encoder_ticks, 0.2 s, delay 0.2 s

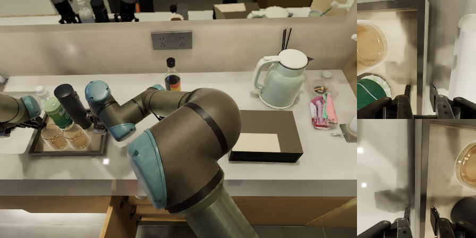R joints 131 -30 69 -150 -88 40, 556 359 28, 24 26 -93, -6 97 25, 33. L joints 117 -48 103 -153 -111 25, 544 636 30, 26 -25 -93, 0 97 -26, 32. Camera 2 2 864, 57 5 -82, 2 -100 -4
3536,1702,2836,343,1044,2506,33,3382,1504,3225,308,789,2329,32

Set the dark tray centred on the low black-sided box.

3537,1705,2832,343,1044,2507,0,3381,1507,3225,304,790,2328,0
